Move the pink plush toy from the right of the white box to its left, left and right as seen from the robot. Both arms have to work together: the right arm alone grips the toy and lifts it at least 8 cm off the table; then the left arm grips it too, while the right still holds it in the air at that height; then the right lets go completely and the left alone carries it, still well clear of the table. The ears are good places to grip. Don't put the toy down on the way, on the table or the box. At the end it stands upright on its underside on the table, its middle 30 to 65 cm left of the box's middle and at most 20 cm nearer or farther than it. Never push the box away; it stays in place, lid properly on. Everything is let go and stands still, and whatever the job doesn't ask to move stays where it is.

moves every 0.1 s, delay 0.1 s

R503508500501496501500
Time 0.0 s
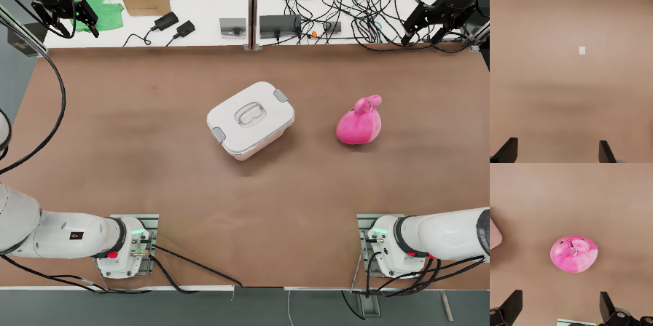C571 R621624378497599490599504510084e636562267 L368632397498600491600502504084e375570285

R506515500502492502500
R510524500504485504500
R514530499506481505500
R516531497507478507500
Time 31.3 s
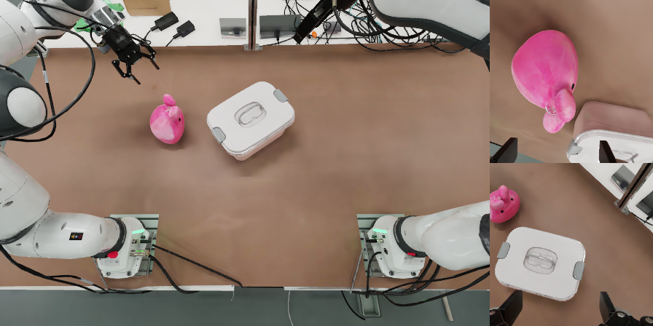C571 R536606373472593524566500575084e628562261 L408667388545580460567500574085e377581300

L494508503500502503500
L494508503500502503500
L495507503
L498506504
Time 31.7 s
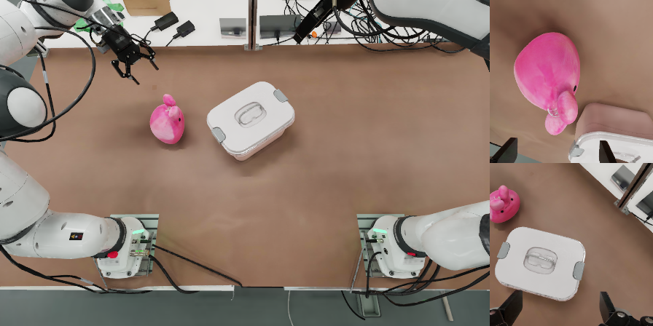C571 R536606372472593524566500575084e628562261 L407668387543581459568501574085e377581301

L500504504
L501502504
L501500503
hold
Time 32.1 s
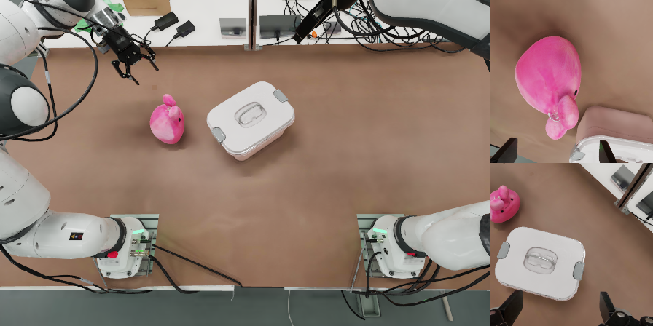C571 R536606373472593524566500575084e628562261 L406669388542581459568502573085e377582302

hold
L501499498
L500499498
L500500498
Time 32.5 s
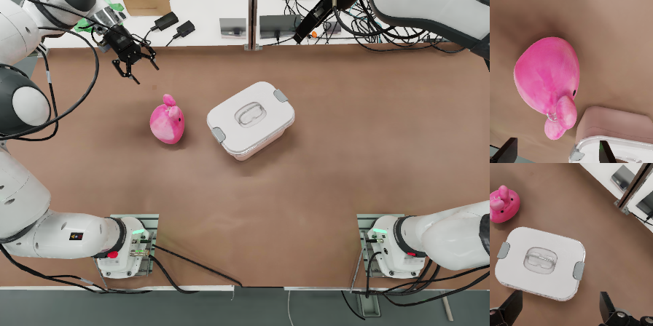C571 R536606373472593524566500575084e628562261 L407669389542581459568502573085e377582302

hold
hold
hold
hold
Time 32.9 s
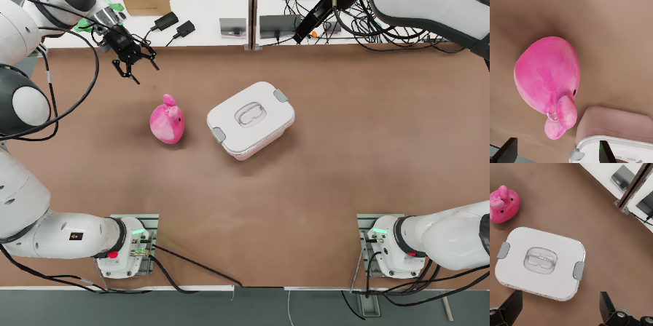C571 R536606373472593524566500575084e628562261 L407669389542581459568502573085e377582302

hold
hold
hold
hold
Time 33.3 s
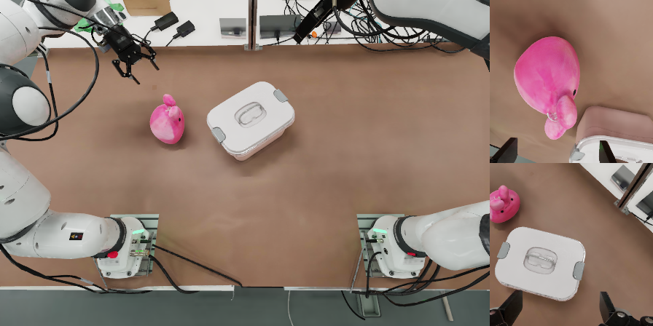C571 R536606373472593524566500575084e628562261 L407669389542581459568502573085e377582302

hold
hold
hold
hold
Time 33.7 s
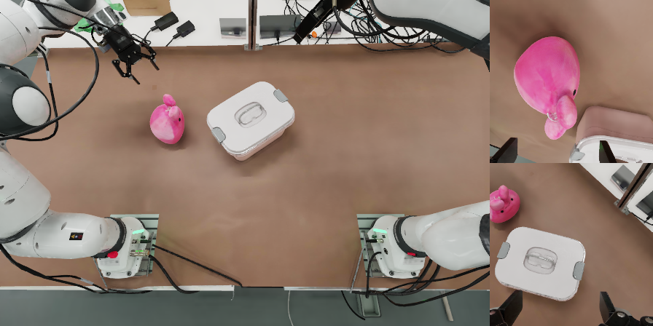C571 R536606373472593524566500575084e628562261 L407669389542581459568502573085e377582302

done
